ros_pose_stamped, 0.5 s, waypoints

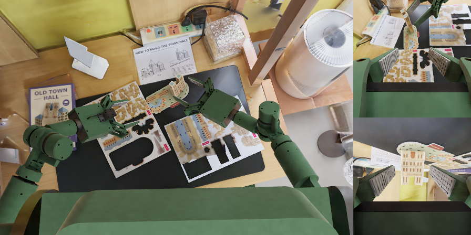R 467 -19 56, 57 70 -42, -79 61 -4, 78. L 369 153 108, 37 -57 -73, -89 -45 -10, 69. Camera 69 10 1160, 26 -1 -97, -2 -100 0
right_pose: {position: {x: 0.4674, y: -0.0195, z: 0.0560}, orientation: {x: -0.380, y: 0.754, z: 0.220, w: 0.489}}
right_gripper: {position: 0.0778}
left_pose: {position: {x: 0.3691, y: 0.1533, z: 0.1079}, orientation: {x: 0.784, y: -0.503, z: 0.333, w: 0.149}}
left_gripper: {position: 0.0694}

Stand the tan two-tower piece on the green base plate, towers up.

right_pose: {position: {x: 0.4516, y: -0.0384, z: 0.0720}, orientation: {x: -0.380, y: 0.754, z: 0.220, w: 0.489}}
right_gripper: {position: 0.0803}
left_pose: {position: {x: 0.3693, y: 0.1533, z: 0.1080}, orientation: {x: 0.783, y: -0.503, z: 0.333, w: 0.149}}
left_gripper: {position: 0.0713}
